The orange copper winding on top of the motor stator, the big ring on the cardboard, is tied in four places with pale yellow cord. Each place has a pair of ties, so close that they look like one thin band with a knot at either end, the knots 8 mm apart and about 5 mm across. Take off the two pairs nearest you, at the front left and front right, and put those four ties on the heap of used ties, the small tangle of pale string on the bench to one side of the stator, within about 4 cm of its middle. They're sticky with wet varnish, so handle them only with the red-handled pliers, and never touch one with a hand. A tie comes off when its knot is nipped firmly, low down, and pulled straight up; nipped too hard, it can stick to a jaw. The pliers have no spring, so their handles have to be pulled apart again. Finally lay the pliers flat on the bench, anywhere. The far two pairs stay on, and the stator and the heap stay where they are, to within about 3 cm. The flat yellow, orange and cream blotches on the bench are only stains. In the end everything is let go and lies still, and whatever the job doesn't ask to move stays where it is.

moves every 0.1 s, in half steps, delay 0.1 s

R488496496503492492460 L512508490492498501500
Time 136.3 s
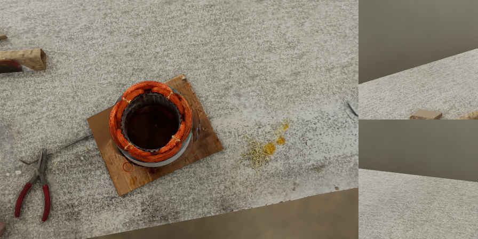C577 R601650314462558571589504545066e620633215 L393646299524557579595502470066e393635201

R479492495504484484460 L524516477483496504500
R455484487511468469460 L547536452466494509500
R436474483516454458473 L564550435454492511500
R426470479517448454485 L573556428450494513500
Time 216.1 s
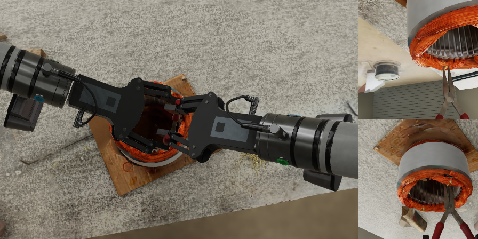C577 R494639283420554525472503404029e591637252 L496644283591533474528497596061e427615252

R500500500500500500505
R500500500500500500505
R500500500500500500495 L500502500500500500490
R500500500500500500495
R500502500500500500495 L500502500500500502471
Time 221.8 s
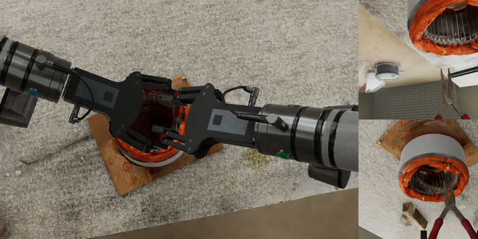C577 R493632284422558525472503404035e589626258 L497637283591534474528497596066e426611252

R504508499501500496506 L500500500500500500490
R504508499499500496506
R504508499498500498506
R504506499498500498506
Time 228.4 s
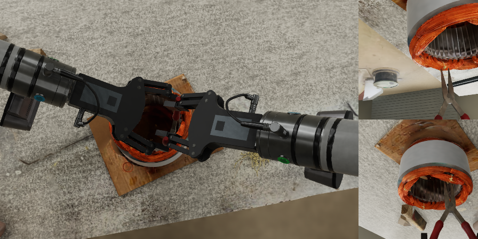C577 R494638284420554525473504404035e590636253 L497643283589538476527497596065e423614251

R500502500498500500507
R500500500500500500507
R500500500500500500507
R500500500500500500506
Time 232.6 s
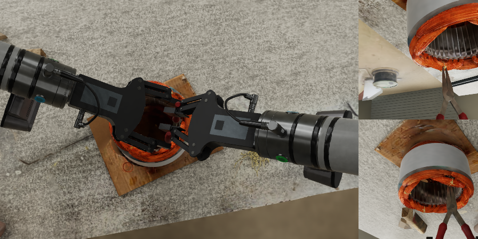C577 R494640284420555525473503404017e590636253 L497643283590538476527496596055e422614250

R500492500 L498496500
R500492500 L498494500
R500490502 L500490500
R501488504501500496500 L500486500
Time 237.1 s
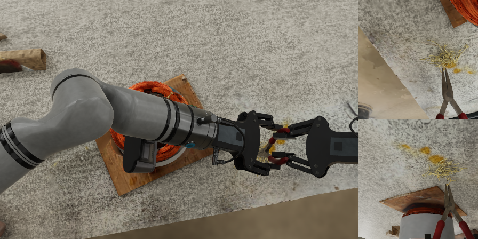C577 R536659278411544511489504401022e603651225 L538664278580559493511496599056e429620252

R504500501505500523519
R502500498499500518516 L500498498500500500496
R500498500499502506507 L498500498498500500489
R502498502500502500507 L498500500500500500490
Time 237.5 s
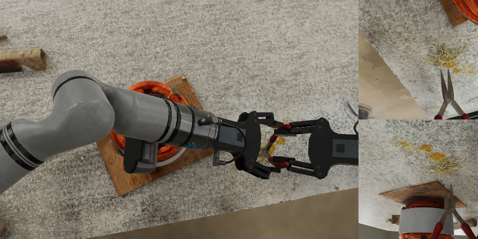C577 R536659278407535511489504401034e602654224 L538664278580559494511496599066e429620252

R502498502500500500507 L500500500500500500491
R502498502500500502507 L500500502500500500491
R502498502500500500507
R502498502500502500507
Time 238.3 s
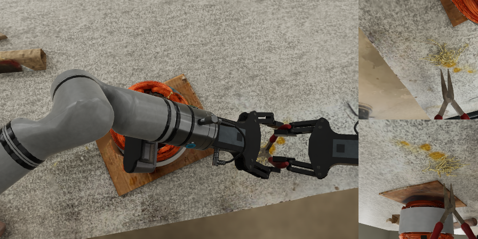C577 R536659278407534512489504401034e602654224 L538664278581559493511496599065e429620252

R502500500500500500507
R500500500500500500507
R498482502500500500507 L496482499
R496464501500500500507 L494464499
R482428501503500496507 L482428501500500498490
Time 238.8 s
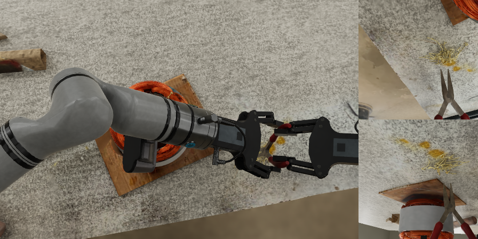C577 R536657278407534511489503401034e602652225 L538662278581559493511496599065e428618252

R469402504503498494507 L467402501501498496490
R443396506505494493507 L443396506501496492490
R424406507504494488507 L424406505500494488490
R402430508502492484507 L402430506498494486490
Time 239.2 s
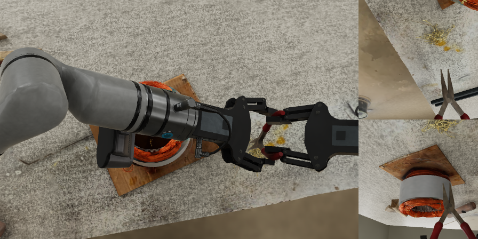C577 R528638279408538510490503401034e603645235 L529643279583555495509495599065e421611250

R390450508503490482507 L390450506498492486490
R390480506502490484507 L390480506496492485490
R396500507502490484507 L396500505496492485490
R419522504500492488507 L421522501494494489490
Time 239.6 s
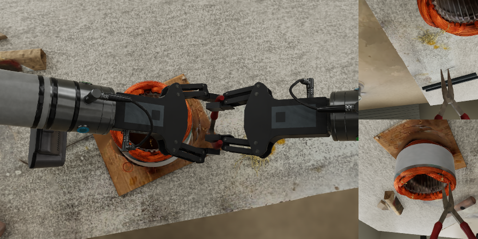C577 R506630281412548505496503400034e597634250 L508635281589546499504494600065e408613240

R441534502501494490507 L441534500495496491490
R470532500501498494507 L468532497
R486526496500498498507 L487526494
R496514497500498500507 L497514495
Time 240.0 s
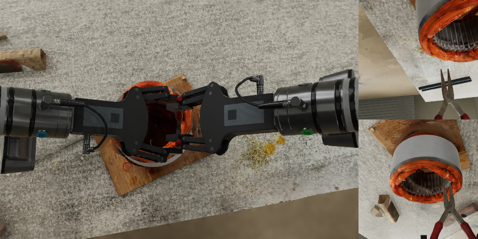C577 R496635282415552503499504400034e590633255 L499640282591542501501495600065e402619234

R500508498500498500507 L499508496
R500504498500498498507 L499504496
R501504496498500498507 L499504494
R501504496498500498507 L501504494
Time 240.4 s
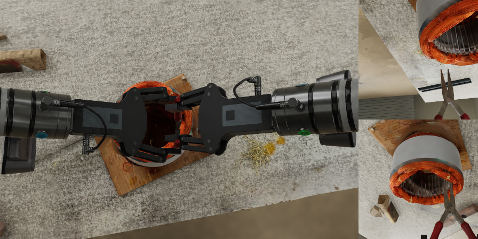C577 R496636282415552503499504400034e589634255 L498641282591541501501496600065e402620234

R500504498500498500507 L501504496
R500504498500498500507 L501504496
R500502498500500500507
R500502498500500500507
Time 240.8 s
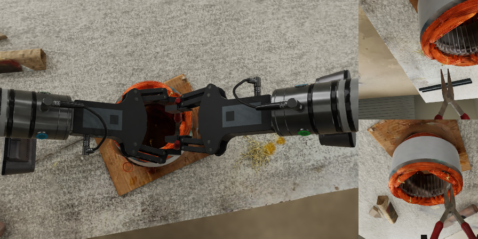C577 R496636281415552502499504400034e589634254 L498641282591542501501496600065e402620234

R500500500500500500507
R500500500500500500507
R500500500500500500507
R500504500500500500507 L500504500
R500506500500500500507 L498506500
R500508500500500500507 L498508500
R500508502500500500507 L498508500
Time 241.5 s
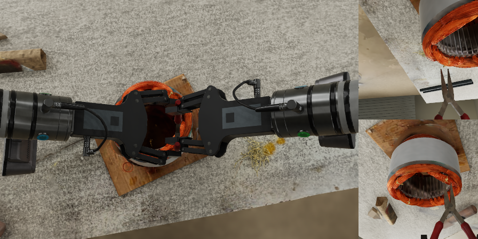C577 R496637281415552502500503400034e590634254 L498642281591542501501496600065e402620234

R500508502500500500507 L500506500
R500506502500502500507 L500504502
R500502502500502500507
R500500502500502500507
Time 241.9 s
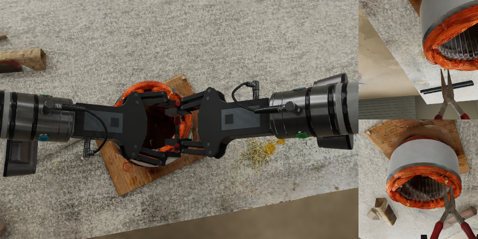C577 R496638281415552502500503400034e589635254 L498643281591542500501497600065e402621233

R500500502500500500507
R500500502500500500507
R500500502500500500507
R500500502500500500507
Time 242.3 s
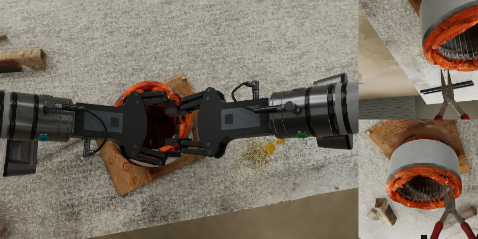C577 R496639281415552502500503400034e589635254 L498643281591542500501497600065e402621233

R502500502500502500507
R502500502500502500507
R500500500500500500507
R500500502500500500507
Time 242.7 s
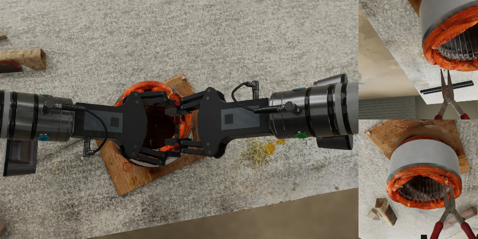C577 R496639281415552502499503400034e589635254 L498643281591542500501497600065e402621233

R502500502500500500507
R502500500500500500507
R500500500500500500507
R500500500500500500507
R502500500500500500496
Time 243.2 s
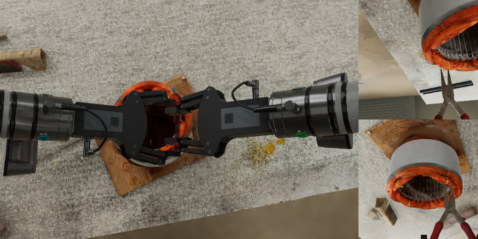C577 R496639281415552502499503400034e589635254 L498643282591542501501496600065e402621233

L502500498
L502500498500500500492
R500500500500500500505 L500502500500500500495
R500500500500500500506 L500502500500500500495
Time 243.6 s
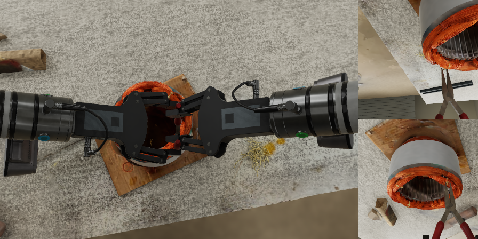C577 R496639281415552502500503400028e589635254 L498643282591542501501496600060e402621233

R500500500500500500505 L500500500500500500495
R500498500500500500505 L500500500500500500505
R500498500500500500505
R500500500500500500505
R500500500500500500505
R500502500500500500505 L500504500
R500504500500500500505 L500506500
R500504500500500500505 L500504500
R500502500500500500505
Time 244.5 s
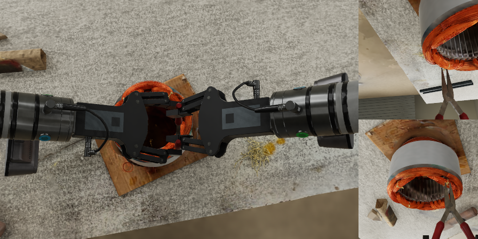C577 R496639281415552502500503400028e590635254 L498643282591541501501496600060e402621233

R500502500500500500505
R500502500500500500505
R500502500500500500505
R498502500500500500505
R498502500500500500505
R500502500500500500505
R500500500500500500505
R500500500500500500505
R500500500500500500505
R500500500500500500495 L500502498500500500490
R500500500500500500495 L500502498
R500500498500500500495 L498502498500500502472
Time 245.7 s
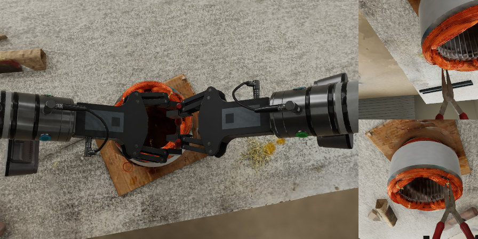C577 R496639281415552502499503400024e590635254 L498643282591541501501496600058e402621233

R498500498500500500495 L498502498500500502473
R498498500500500500495 L498502500500500502475
L498502500500500500475
R499496496 L498504500500500500475
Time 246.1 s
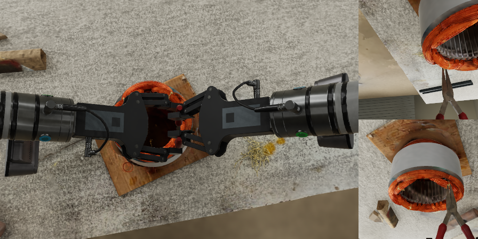C577 R496640282415553503499503400017e590635253 L498643282591541501501496600056e402621233

R499498496
R499498496
R499498496
hold
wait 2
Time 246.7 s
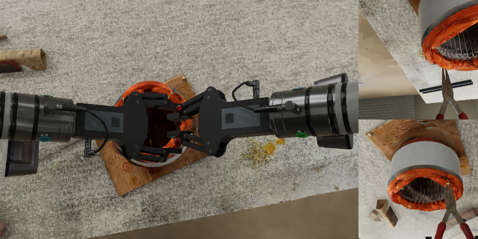C577 R496639281415552502499503400017e590635254 L498643282591541501501496600056e402621233

R500498500 L500500500
R500496500 L500498500
R500494500 L500496500
R500492500 L500492500
R500492500500500498500 L500488500
R500490500501500494500 L500486500
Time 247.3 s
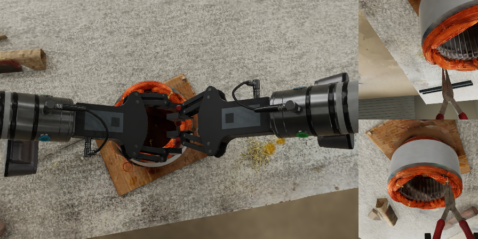C577 R496638281415553502499503400017e589634254 L498643282591542501501496600056e402621233

R500488502499500490500 L502478500
R498486502500500486500 L504472501
R498482500502500486500 L504464501
R498478500502498486500 L506456501
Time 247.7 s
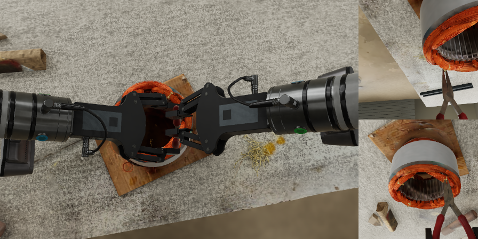C577 R496635281419559503499503400017e588628258 L497643281590544501501497600056e402619234

R498486500501498492500 L508460501501500494490
R500494502 L510468501501500494490
R501502506 L503486507
R501502506 L505486507
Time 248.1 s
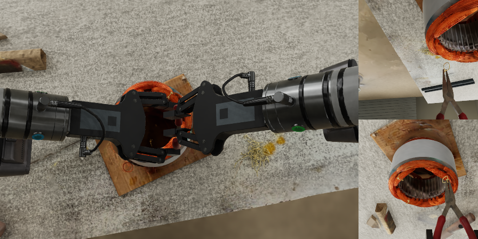C577 R495633281422562502501503400016e587623260 L498639281590543500501498600056e402618234

R501502506 L505488507
R501502504 L505488507
R501502504 L503490507
L501494504
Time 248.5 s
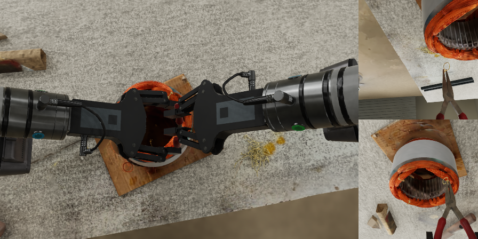C577 R495633281422562502500503400016e587623260 L498638281591542500501497600056e402617234

L499496504
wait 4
R516496498500502502509 L516496500502502502490
R531492498499502504509 L530492500
R565494499499504510507 L565496497501506510490
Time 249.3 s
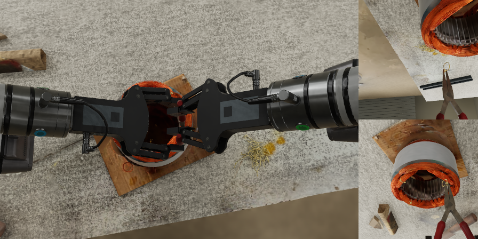C577 R497632281421561503499504400020e589624259 L500636282590543500501496600056e404616236

R593500499498508514500 L592502495500508514490
R607514499498510516500 L606516495502510516490
R607528499498508514500 L608530495502510516490
R599550500498508514500 L598552496500510516490
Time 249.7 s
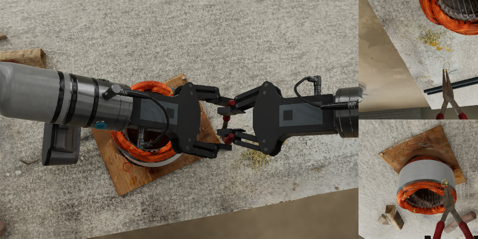C577 R515634281416554506495504400022e599631249 L518638282586551497505497600056e413612245

R589564499496508514500 L590568495500508514490
R563580497494506511500 L564582493499506510490
R543584498497504508500 L543586494501504508490
R520574499497504506500 L523576495
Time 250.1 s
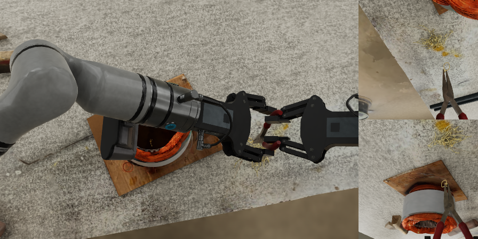C577 R531647281412547509491503400022e605642236 L533651282581558493510498599056e426613252

R508562499 L511564496
R502540500 L505544497
R500526502 L503528496
R500510502 L500512498
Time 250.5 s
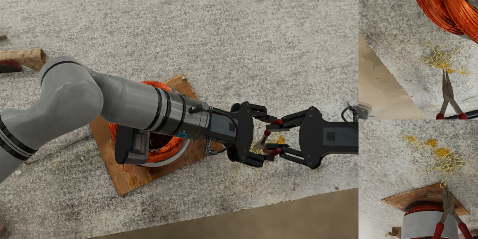C577 R533658281412546510490502400022e603649230 L535662281580559493510497599056e428619252

L500506498
hold
hold
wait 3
R500498502501500508516 L500502498498502500509
